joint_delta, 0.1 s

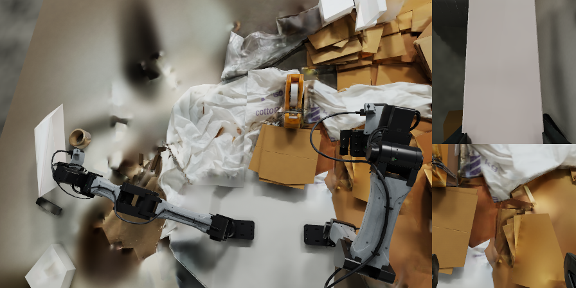R joints -13 76 99 -85 -6 -12, 267 -233 332, 47 1 -88, 0 -100 0, 98. L joints 76 147 124 11 5 85, 192 891 193, 32 92 -21, 3 -23 -97, 42. Camera 7 -14 1122, 29 24 -93, 7 -97 -23

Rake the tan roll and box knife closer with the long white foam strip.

L561587572537530630458
